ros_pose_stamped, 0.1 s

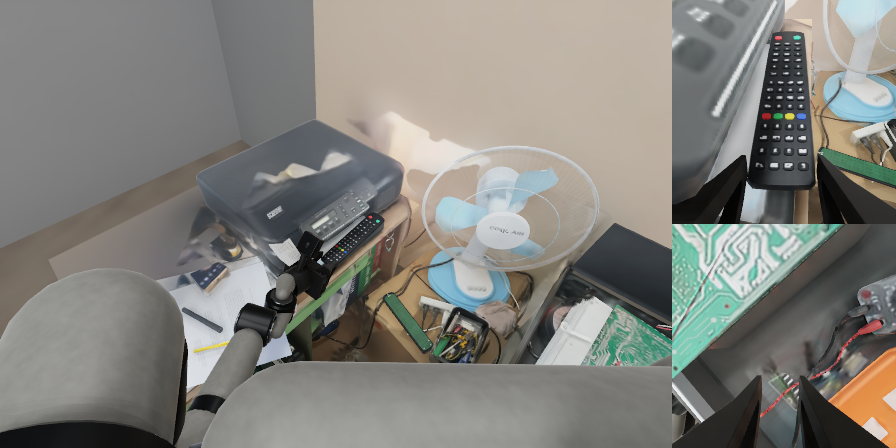R 129 -565 148, 50 4 -87, 10 -100 1, 24. L 527 71 139, 74 -58 -34, -62 -78 -1, 44. Base. Camera 58 59 769, 68 -1 -73, 1 -100 2
right_pose: {position: {x: 0.1294, y: -0.5648, z: 0.1476}, orientation: {x: -0.965, y: -0.048, z: -0.259, w: 0.009}}
right_gripper: {position: 0.0236}
left_pose: {position: {x: 0.5266, y: 0.0711, z: 0.1387}, orientation: {x: 0.772, y: -0.272, z: 0.544, w: 0.184}}
left_gripper: {position: 0.0441}
base: {forward: 0.0000, left: 0.0000, turn_left: 0.000}

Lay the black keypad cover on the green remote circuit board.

right_pose: {position: {x: 0.1294, y: -0.5648, z: 0.1476}, orientation: {x: -0.965, y: -0.048, z: -0.258, w: 0.008}}
right_gripper: {position: 0.0239}
left_pose: {position: {x: 0.5263, y: 0.0710, z: 0.1386}, orientation: {x: 0.772, y: -0.272, z: 0.544, w: 0.184}}
left_gripper: {position: 0.0345}
